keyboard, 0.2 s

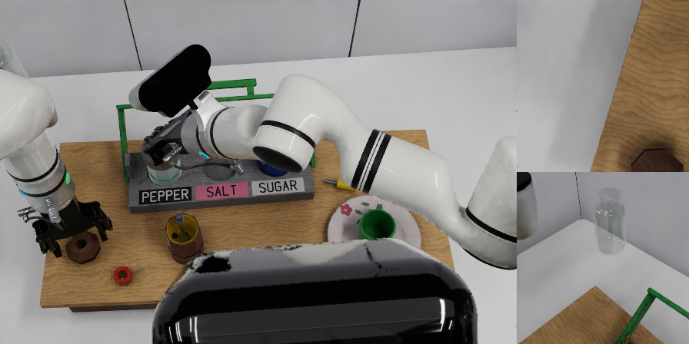R -139 749 484, -52 73 44, 65 0 76, 15. L -251 823 364, 0 100 -1, 93 0 37, 60. Camera 971, 0 87 50, 100 0 0

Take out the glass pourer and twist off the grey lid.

R> r15 w1 x15
